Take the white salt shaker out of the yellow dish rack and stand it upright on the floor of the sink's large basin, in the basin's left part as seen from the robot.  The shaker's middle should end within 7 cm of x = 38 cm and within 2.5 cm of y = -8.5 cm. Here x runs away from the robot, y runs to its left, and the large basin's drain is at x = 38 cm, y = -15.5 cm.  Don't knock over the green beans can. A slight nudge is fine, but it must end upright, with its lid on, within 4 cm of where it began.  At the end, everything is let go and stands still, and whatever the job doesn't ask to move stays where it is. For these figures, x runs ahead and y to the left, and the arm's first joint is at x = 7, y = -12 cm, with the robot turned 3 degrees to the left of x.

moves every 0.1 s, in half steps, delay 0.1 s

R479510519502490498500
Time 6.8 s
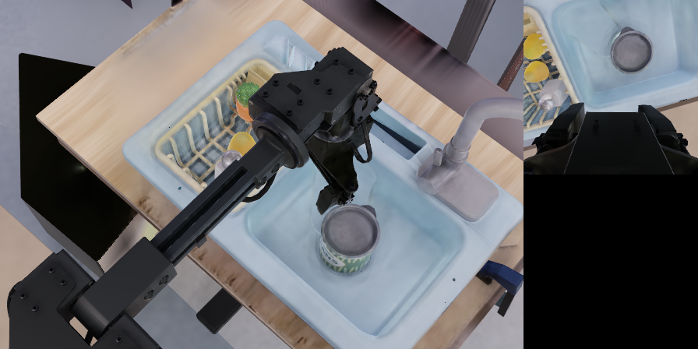C564 R512658328492599493448501586050

R460520533504480497500
R447522540505476495500
R445528540503476495500
R449530539504478497500
R454530534502480498500
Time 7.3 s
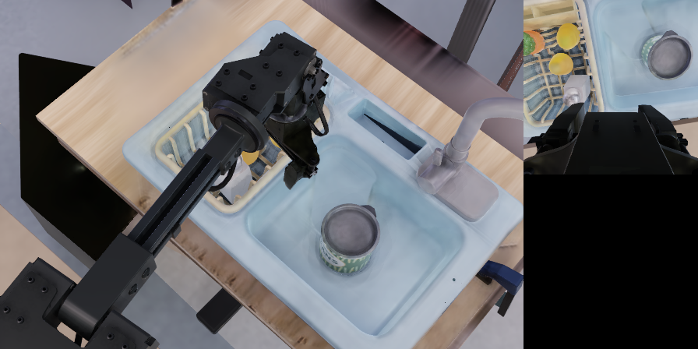C564 R502663337497600498435499576050

R470520521500486498500
R478524513500488498500
R486530511499488496500
R485530507498488498500
R487524507500490498500
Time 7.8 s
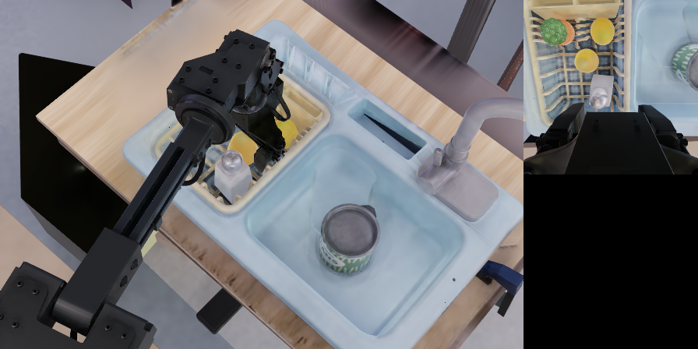C564 R495668343499600502427498568050

R491522504498494498500
R493518504498494498500
R495518503498492498500
R496518501496494499500
R496520501496494499500
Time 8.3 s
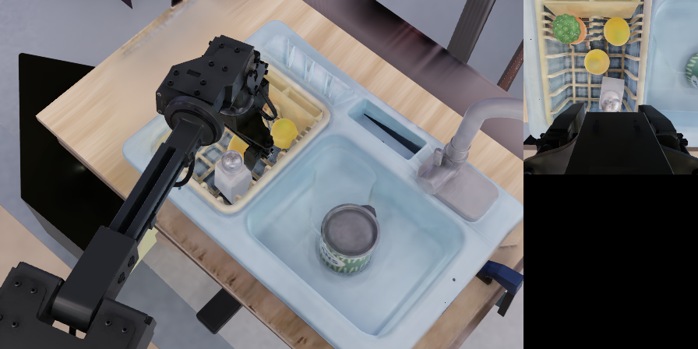C564 R492671345500600504424497565050

R496518501498494498500
R500512498496494499500
R501508496496496499500
R504506497
R504506497
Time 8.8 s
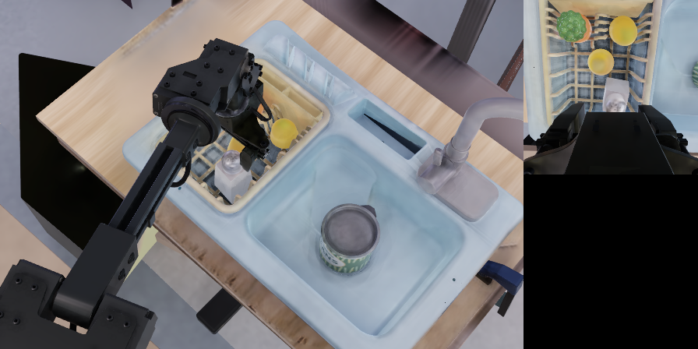C564 R491673346500600505423497563050

R504506497
R503506495
R504504497
R502504498
hold
hold
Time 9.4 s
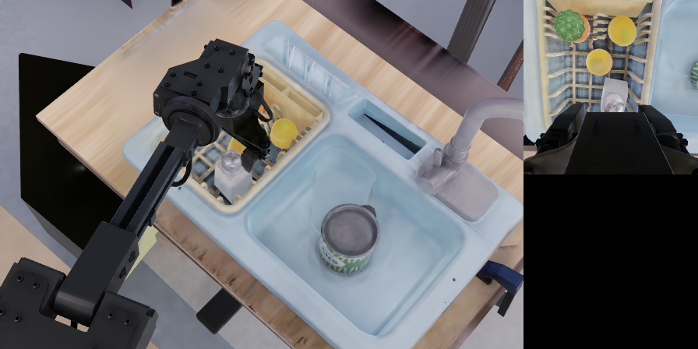C564 R491674345500600503422498563050

hold
R503526495
R503552493
R501546494
R501530496
R502512500500500500460
R502504500498500500460
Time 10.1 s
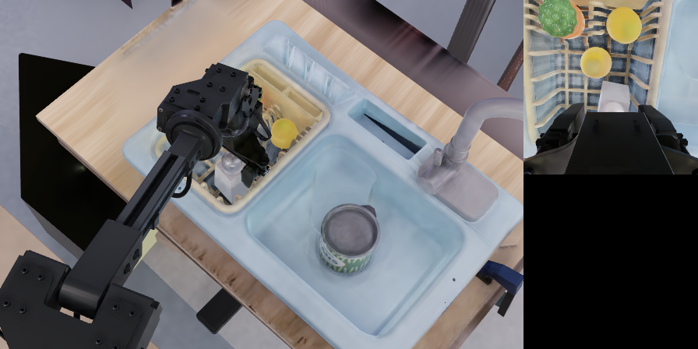C564 R491682345500600503421498562043

R500500502500500500465
R500500502500500500478
R500500502500500500478
R500500502500500500478
R502464500
R500432500
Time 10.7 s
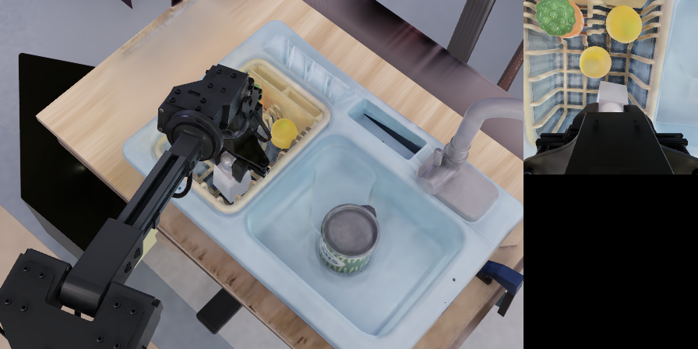C564 R491682344500600501421499562023

R500402502
R501382506
R503422505506502499490
R501470504
R498492498
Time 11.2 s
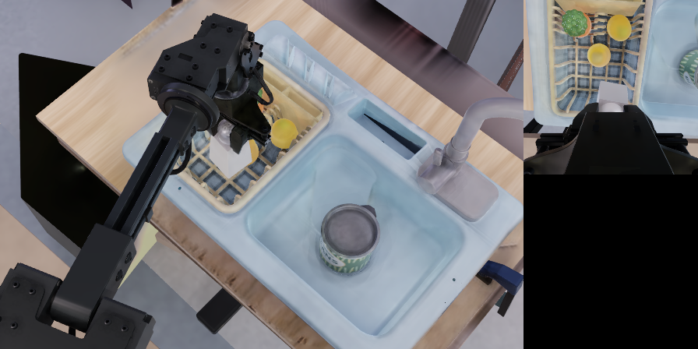C564 R491665344500600501421499561023

R498492500
R498492500
R498494498
R500494500
hold
hold
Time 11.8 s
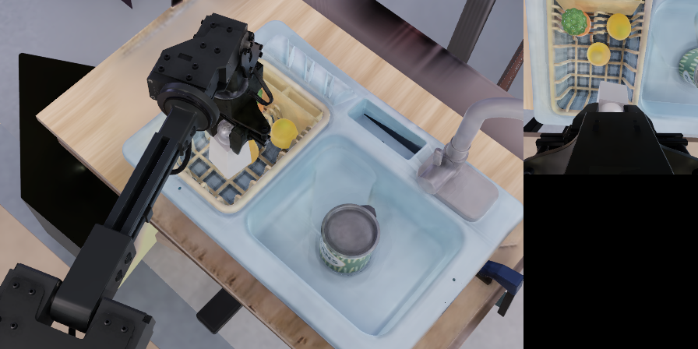C564 R491665344500600501421499561023

hold
hold
R518500478
R537500452
R542500446
R540514445
